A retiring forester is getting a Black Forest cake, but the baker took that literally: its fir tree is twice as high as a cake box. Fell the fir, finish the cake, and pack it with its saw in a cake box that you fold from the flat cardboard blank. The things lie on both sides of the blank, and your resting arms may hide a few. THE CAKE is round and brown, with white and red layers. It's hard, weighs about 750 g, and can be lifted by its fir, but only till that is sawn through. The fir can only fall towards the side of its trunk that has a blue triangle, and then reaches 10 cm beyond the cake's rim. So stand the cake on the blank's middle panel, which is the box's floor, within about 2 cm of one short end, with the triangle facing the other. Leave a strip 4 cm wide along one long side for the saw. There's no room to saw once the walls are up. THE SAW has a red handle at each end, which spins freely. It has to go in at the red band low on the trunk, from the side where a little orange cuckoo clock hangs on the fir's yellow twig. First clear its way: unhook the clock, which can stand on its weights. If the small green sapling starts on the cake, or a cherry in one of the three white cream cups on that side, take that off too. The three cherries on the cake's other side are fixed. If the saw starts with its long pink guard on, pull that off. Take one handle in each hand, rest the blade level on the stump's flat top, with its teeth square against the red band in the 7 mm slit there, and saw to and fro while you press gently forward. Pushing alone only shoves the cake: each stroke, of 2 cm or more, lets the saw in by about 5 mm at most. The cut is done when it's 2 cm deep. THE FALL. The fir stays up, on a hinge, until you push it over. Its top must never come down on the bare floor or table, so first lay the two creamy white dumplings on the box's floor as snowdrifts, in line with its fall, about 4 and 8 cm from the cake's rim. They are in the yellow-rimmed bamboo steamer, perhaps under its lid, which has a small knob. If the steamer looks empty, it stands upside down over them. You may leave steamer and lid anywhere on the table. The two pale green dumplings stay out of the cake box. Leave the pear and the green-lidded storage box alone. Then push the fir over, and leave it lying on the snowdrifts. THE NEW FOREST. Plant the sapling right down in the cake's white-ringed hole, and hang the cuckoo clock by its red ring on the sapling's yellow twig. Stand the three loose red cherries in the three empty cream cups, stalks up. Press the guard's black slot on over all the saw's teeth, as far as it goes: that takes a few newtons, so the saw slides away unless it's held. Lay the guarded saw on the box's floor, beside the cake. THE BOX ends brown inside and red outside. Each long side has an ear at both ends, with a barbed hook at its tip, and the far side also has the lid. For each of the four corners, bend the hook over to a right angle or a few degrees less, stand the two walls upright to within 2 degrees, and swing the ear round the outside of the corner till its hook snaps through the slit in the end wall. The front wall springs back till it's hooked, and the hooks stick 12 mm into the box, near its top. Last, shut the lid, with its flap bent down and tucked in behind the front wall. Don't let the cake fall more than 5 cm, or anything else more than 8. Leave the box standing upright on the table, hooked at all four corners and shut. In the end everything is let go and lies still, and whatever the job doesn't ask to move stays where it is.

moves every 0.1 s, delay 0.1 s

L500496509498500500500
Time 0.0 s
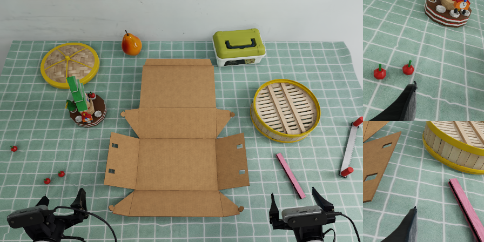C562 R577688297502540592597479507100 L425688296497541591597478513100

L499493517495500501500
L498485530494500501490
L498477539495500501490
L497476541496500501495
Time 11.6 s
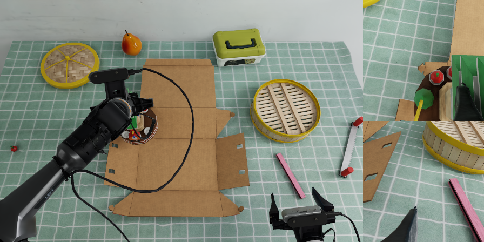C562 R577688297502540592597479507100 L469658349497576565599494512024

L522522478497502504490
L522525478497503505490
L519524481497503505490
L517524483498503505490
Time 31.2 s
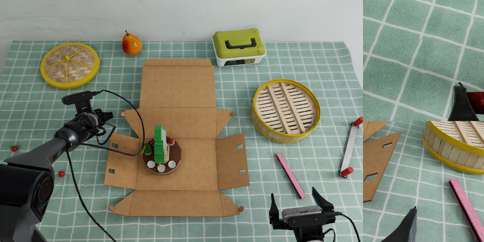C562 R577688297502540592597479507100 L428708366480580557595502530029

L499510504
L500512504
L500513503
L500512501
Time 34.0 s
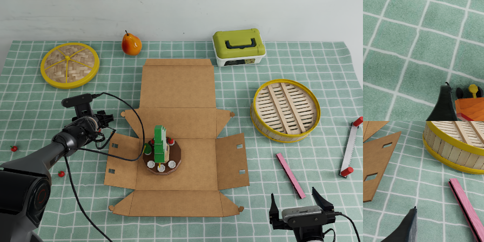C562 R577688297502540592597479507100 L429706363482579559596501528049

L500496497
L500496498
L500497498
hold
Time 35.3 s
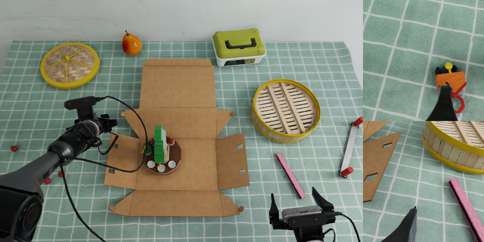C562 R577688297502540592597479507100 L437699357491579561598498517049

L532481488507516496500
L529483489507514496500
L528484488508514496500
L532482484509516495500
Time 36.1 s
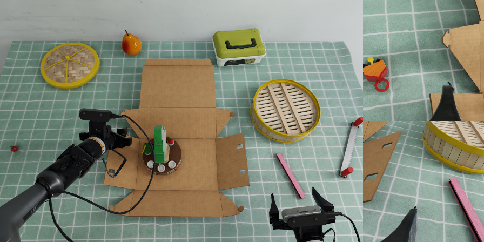C562 R577688297502540592597479507100 L456689345519569570598491482045

L526485487510512495500
L528485485512513495500
L530485481514514495500
L529489480515514497500
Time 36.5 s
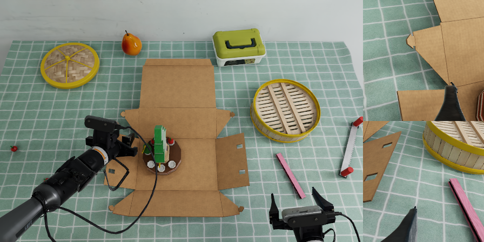C562 R577688297502540592597479507100 L464686339531562572594488469042

L524492483514512497500
L517498486512509498500
L514503487511507499500
L509507490509506501495
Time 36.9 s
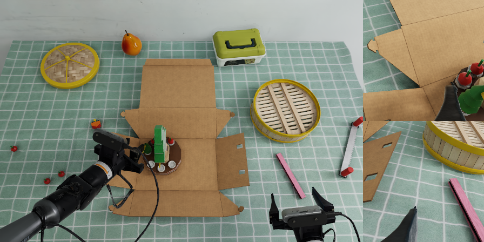C562 R577688297502540592597479507100 L471686331543553573589491455042

L504509493508504502495
L502511496506502501500
L502510497504502501500
L501508499504501501500
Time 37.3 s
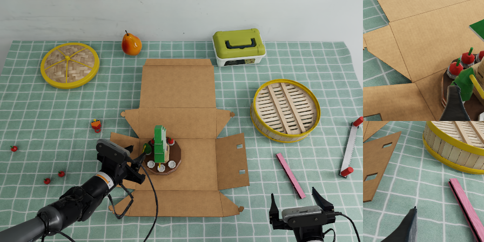C562 R577688297502540592597479507100 L472690327545549574586496450037

L501506500503501501500
L500506500503501501500
L500506499
L500507499502500501500
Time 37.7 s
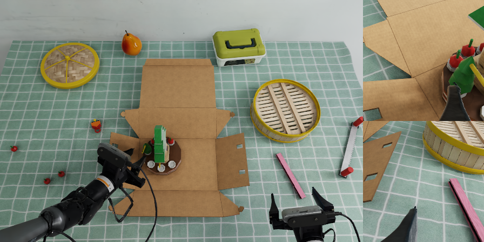C562 R577688297502540592597479507100 L472692326546549575586499449037

L500505500
L501502502
L501500503
L501500503
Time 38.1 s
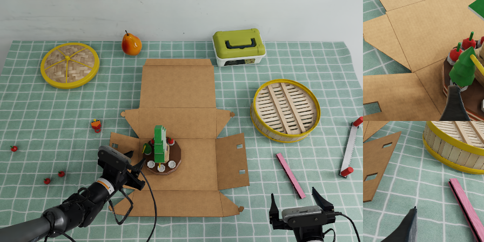C562 R577688297502540592597479507100 L472694325545549575586500449037

L501499503
L501499503
L501499502
hold
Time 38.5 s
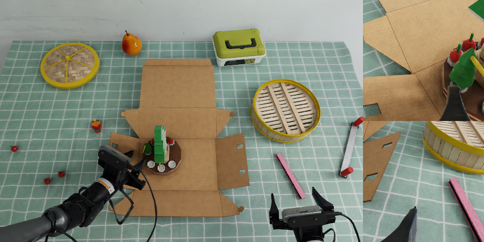C562 R577688297502540592597479507100 L472694326545548575586500449037

hold
hold
hold
L503503505
L505506511
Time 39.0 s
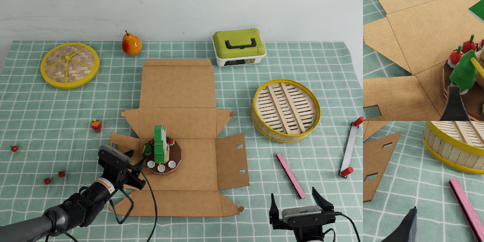C562 R577688297502540592597479507100 L472694326545548575586500449037

L508507516
L509505518
L508503516
L507502514
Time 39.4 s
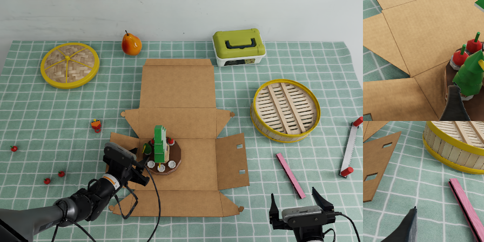C562 R577688297502540592597479507100 L474698330545549575586500449037

L506501512
L505500511502500498500
L504500510
L504500510
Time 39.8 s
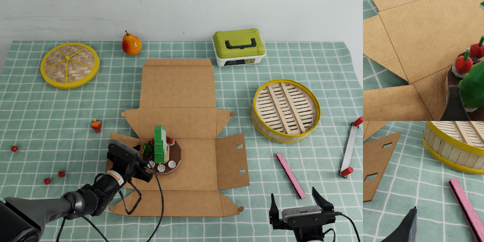C562 R577688297502540592597479507100 L476700333545549575586500449037

L505499510
L504498508
L502497506
L501497504
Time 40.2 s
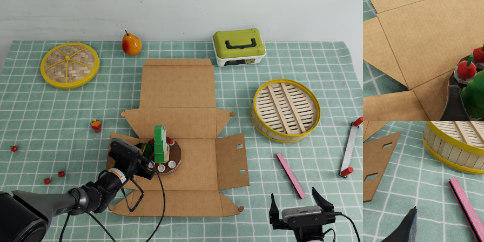C562 R577688297502540592597479507100 L477701335545548575586500449037

L501497503
L501496503
L501496503
L501497503
L501498502
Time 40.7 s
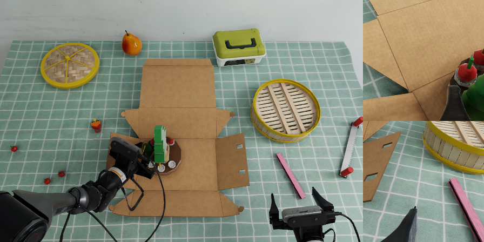C562 R577688297502540592597479507100 L477700335545547576586500449037

hold
hold
hold
L500500500500500500494
L500500499500500500494
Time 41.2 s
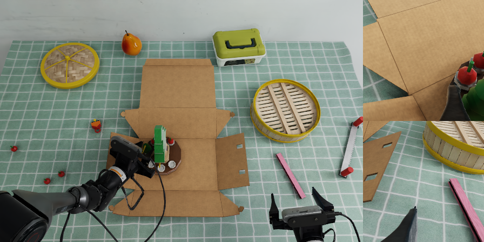C562 R577688297502540592597479507100 L477700336546547576586500449036

L500500500500500500488
L500500500500500500488
L500500499500500500488
L500500500500500500488
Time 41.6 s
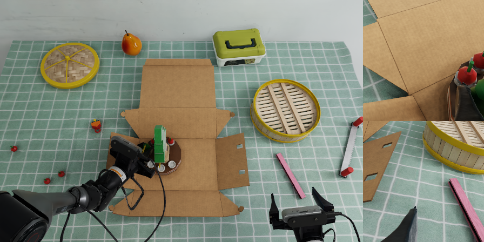C562 R577688297502540592597479507100 L477700336546547576586500449023

L500500500500500500488
L500500500500500500494
L500500500500500500494
L500491500500500500494
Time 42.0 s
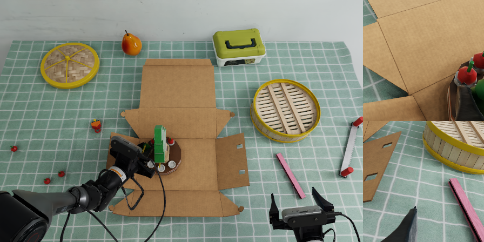C562 R577688297502540592597479507100 L477700336546547576586500449022

L500482499500500500504
L500476499
L500475499
L500483500
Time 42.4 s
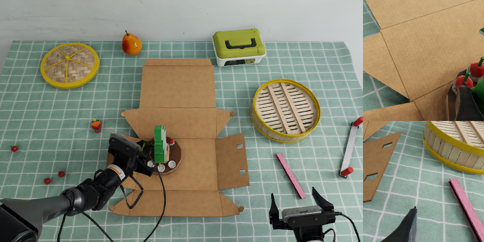C562 R577688297502540592597479507100 L477695336546546576586500449022

L499492499
L499498499
hold
L500498499
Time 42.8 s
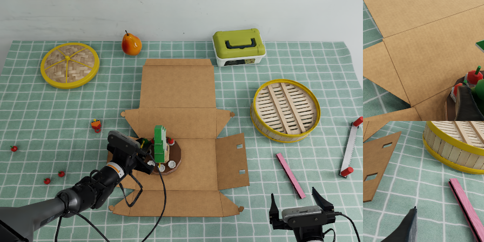C562 R577688297502540592597479507100 L477692336546547576586500449022

L500498499
hold
hold
hold
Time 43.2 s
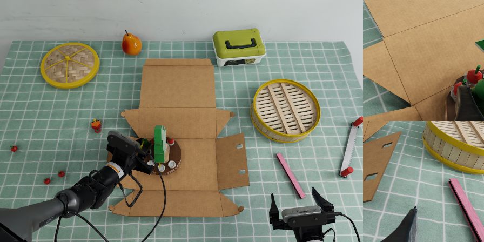C562 R577688297502540592597479507100 L477692336545547576586500449023

hold
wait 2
L496498506500501505500
L492495513500502511500
L486493519499503517500
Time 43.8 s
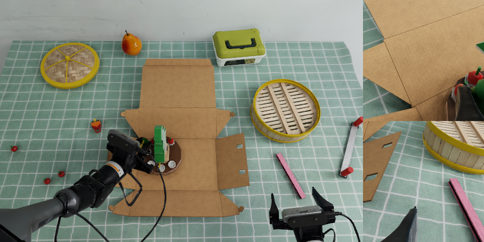C562 R577688297502540592597479507100 L477691337545548575586501449023

L481494520499504521500
L476496519498504523500
L473498518497504524500
L471500516496504524500
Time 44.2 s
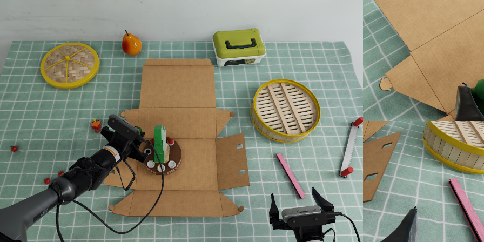C562 R577688297502540592597479507100 L471688344536557574581519445023

L469502514496504524500
L467505512495504524500
L466507511494505524500
L465510509492505524500
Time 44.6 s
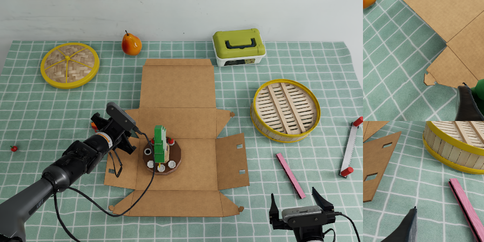C562 R577688297502540592597479507100 L461686350523567571571538441023

L464513507490504523500
L463514505489503522500
L462515503489504523500
L461516501488504523500
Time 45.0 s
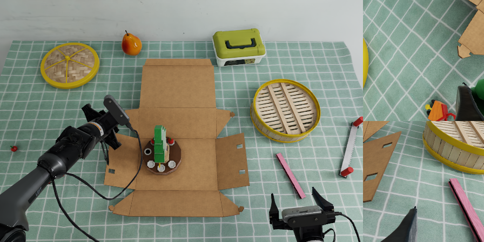C562 R577688297502540592597479507100 L449688353508576564557549435023

L461516500488504522500
L460517499486504522500
L460517498485504521500
L459517496484505520500
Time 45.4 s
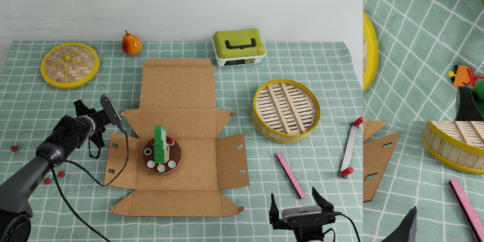C562 R577688297502540592597479507100 L437691354491583555542553426023

L459518494484505520500
L459518492483505519500
L459518491482504519500
L458518490481504518500
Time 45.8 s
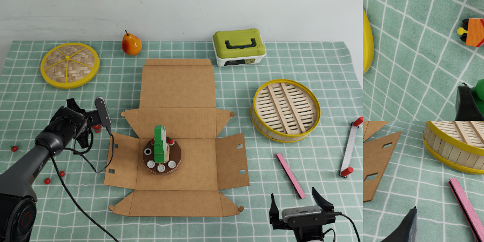C562 R577688297502540592597479507100 L424695353475587542527548416023

L458519489481504518500
L459519487480505517500
L459520486480505516500
L459520485479505516500
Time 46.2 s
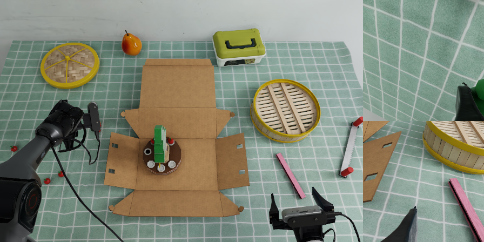C562 R577688297502540592597479507100 L411699351461588528514536408023

L459520485478505515500
L463519485479504514500
L468518486481504511500
L473516487484504509500
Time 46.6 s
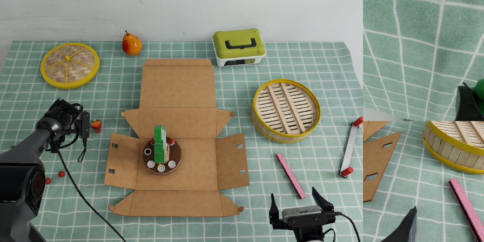C562 R577688297502540592597479507100 L399705348448585513505518402023

L482511490489503506500
L486511492490502505500
L488511492491502504500
L488512492491502504500
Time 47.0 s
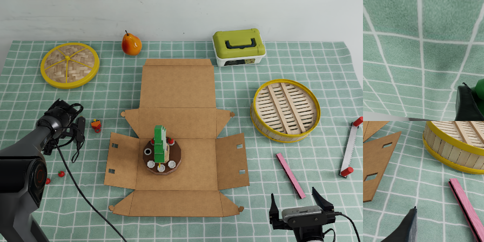C562 R577688297502540592597479507100 L394707346443582507501509400023

L489511492492501504500
L492511493493501503500
L494512494495500502500
L495513494496500502500
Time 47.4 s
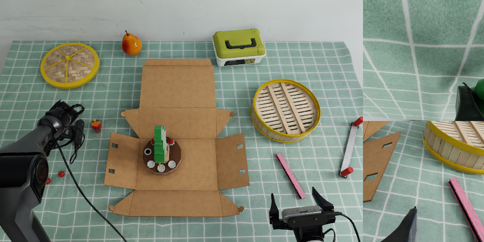C562 R577688297502540592597479507100 L391710345441581504499504400023

L496513494496500501500
L497512495496500501500
L498510495497500500500
L498508495
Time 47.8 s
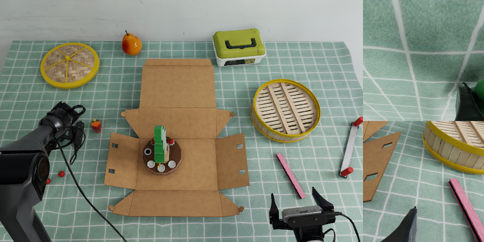C562 R577688297502540592597479507100 L391712345440580502499502400023

L498507495
L499507495
L499507495
L499506496
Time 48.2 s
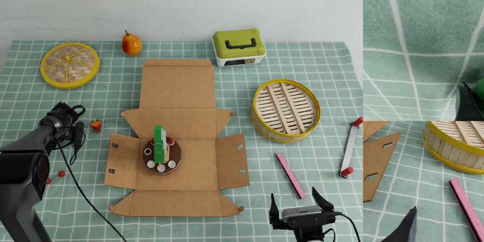C562 R577688297502540592597479507100 L390712345440580502499502400023

L499505497
L500503498
L500503498
L500503498
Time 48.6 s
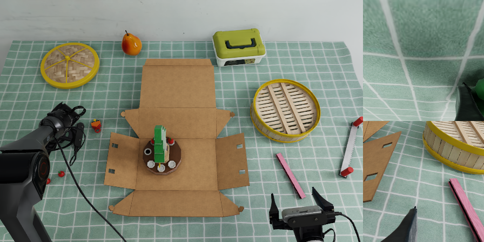C562 R577688297502540592597479507100 L390713344440580502499501400023

L500503498
L500502498
L500502498
L500502498
L500502499
L500502499
L500502499
L500502499
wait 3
L500501499499500500514
L500501499499500500514
L501500499500500500508
hold
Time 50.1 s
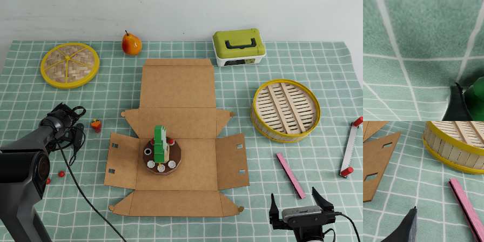C562 R577688297502540592597479507100 L390713344440580502498501400035

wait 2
L506495500
L511489500
L517480500
L523471500
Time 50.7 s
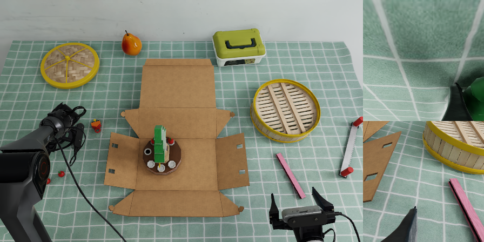C562 R577688297502540592597479507100 L391713344440580500499500400035

L522468502
L517466505
L509472508503501501500
L504478508503501501500
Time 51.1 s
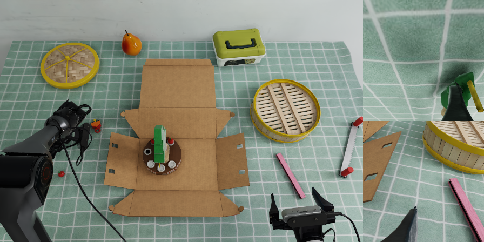C562 R577688297502540592597479507100 L397709342441581498500497400035

L502481508504501501500
L502482508504501501500
L502482508504501501500
L501482508504501501500
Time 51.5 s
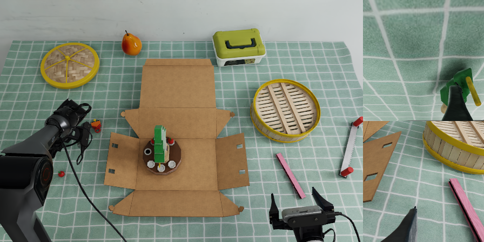C562 R577688297502540592597479507100 L397708342441581497500497400035

L501486507503501501500
L501491504
L501496502
L500498501
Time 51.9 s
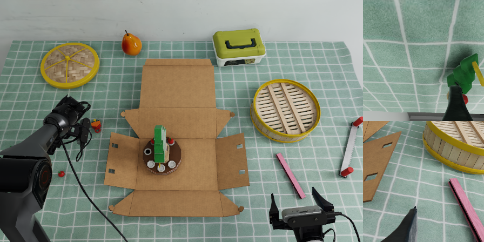C562 R577688297502540592597479507100 L398704344440580500500500400035

hold
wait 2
R507500505497505501495 L503496496505496497500
R515500511493509501495 L507492491509493493500
R524497517491514502490 L511490487513489489500
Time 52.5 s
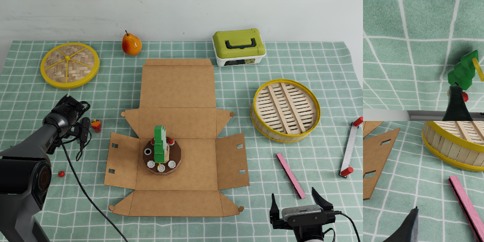C562 R578689297504543590598479506097 L398702343441581501501502400035

R530493522491517503492 L513492485515487487500
R535492525491517504488 L513493486515486487500
R537494526490517504491 L513493486515487487500
R528495520493512503500 L510496491512490490500
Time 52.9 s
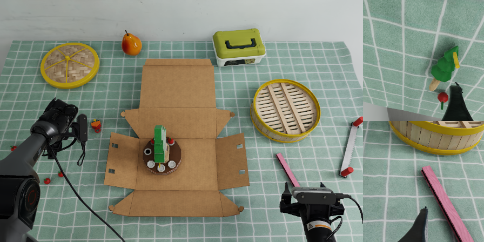C562 R588689303518556581598483490082 L402697338451587507515516402035

R529496520493510503490 L509497492511491490500
R533499521492511504490 L510496492511490490500
R533498521493511504500 L509496492511491490500
R535498521493510505490 L509496492511490490500
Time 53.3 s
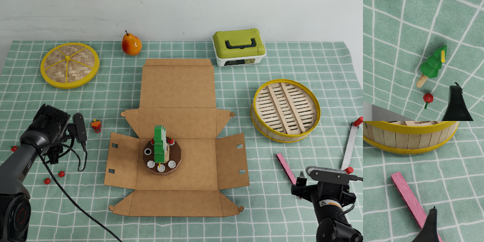C562 R598689309526565571597486478071 L405694335458590512526525407035

R537500521493510505490 L509496492511491491500
R539502521492510505495 L509495492511490491500
R527503514494507505500 L506498495508493493500
R528503513494506505490 L506498496509492492500
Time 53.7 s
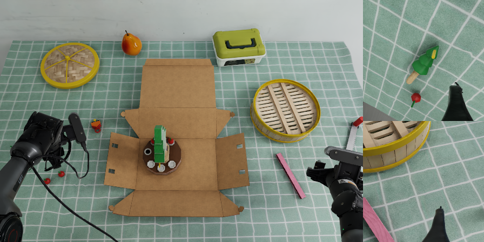C562 R610689316530572563594489468061 L408692331465592518537532412035

R532505514493506506490 L507497495510492492500
R537504517493507507495 L509495494511491491500
R528504513495506506500 L507497496508493492500
R528505512495505506491 L507496496509492492500
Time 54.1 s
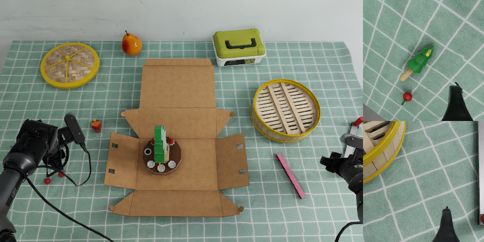C562 R620691321529578555592492462051 L410690329470592524545536418035

R532506513495506507491 L508495494510491491500
R536505514495506508495 L509494493511490490500
R532505512496506507495 L511492491513488488500
R527504510496505507500 L512490490515487487500
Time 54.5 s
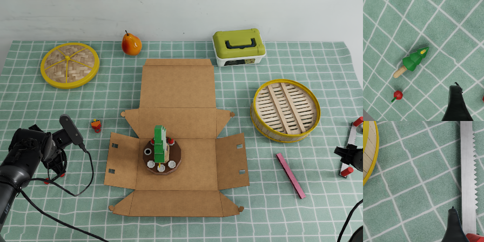C562 R631692326527583549590496457041 L413687326476592530555539426035

R516503506498503505500 L513489489517486486500
R508502502498501503500 L513488490517485485500
R503502499 L513487490517485485500
R501502499 L512487490517485485500
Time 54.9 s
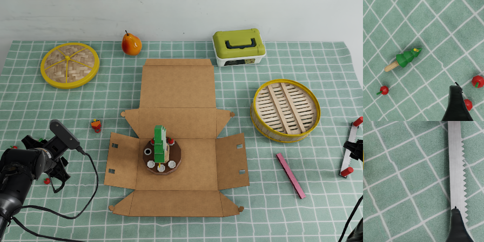C562 R636693328525585547589500454039 L417683321483589542570541441035

R501501499 L511487490517486484500
L511487490517486484500
L511486490517486484500
L511486490517486484500
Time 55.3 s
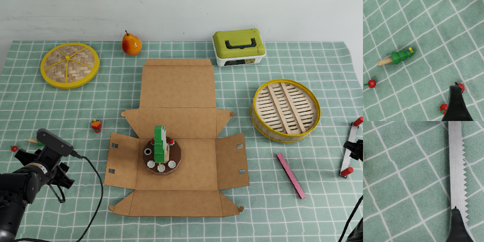C562 R636693328524585546589500454039 L421678316490583555583537459035

L511486490517487483500
L511486490517488483500
L511485490517488482500
L509485490516489483500
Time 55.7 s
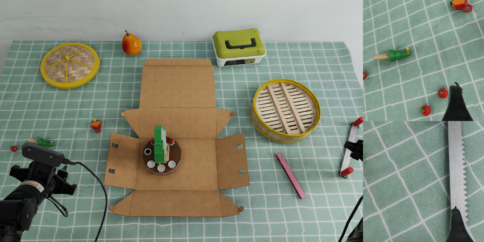C562 R636693328524586546589500454039 L423673311494573568593528478035

L507490495512492487500
L506490496511493488500
L505492496510494489500
L504491496510494489500
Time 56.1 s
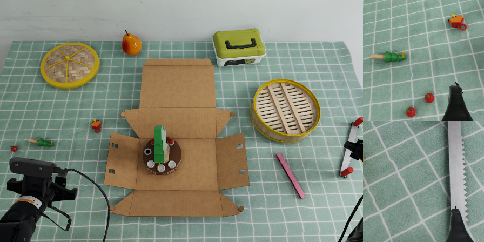C562 R636693328524586546589500454039 L425670307497565576598517489035

L504492498509495491500
L503493499508496491500
L502493499508496492500
L502493498508496492500
